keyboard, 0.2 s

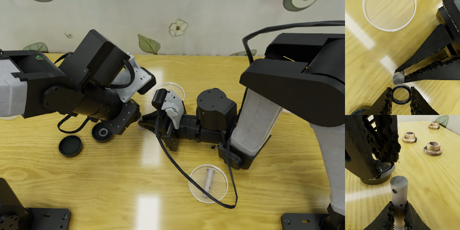R -69 532 321, -93 23 28, 29 0 96, 12. L -89 483 310, 35 87 35, 71 -1 -71, 20. Camera 564, 0 84 54, 100 0 0

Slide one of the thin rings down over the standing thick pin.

R> x12 L> f6 x20
